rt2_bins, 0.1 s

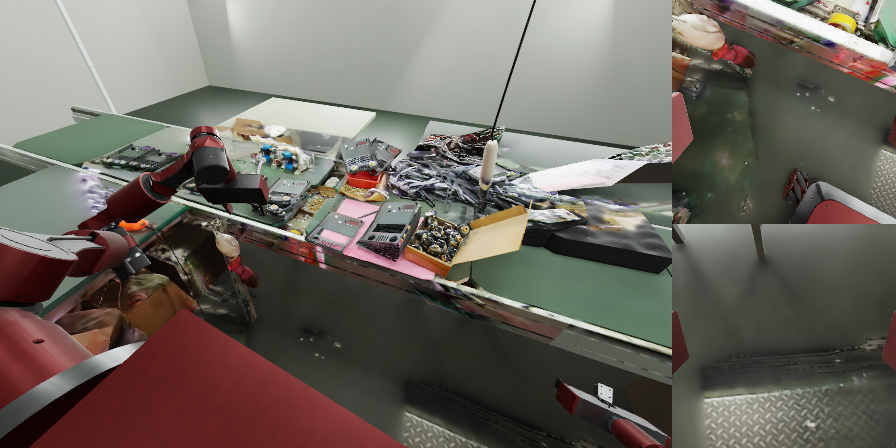R 613 -408 -84, 70 3 -71, 2 -100 -2, 92. L 528 565 206, 35 18 -92, 46 -89 0, 92. Base. Head 28 40. Camera 83 30 704, 67 36 -65, 48 -88 1

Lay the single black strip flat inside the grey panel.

0 128 128 128 128 128 128 1 128 128 128 128 128 128 1 132 129 126 128 128
